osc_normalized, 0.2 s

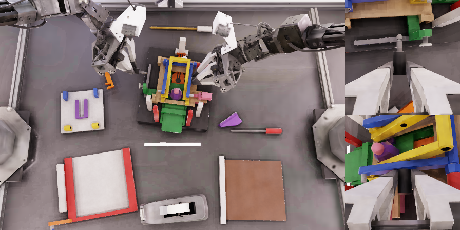R 160 -68 68, -21 81 -55, 86 -12 -50, 13. L 183 102 88, -31 -44 -85, -95 23 22, 13. Camera -161 14 798, 30 -2 -96, -1 -100 1

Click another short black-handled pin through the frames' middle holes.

[0.000, 0.000, 0.000, 0.000, 0.000, 0.000, 0.99, -0.007, -0.053, -0.018, 0.011, 0.020, 0.052, 0.98]
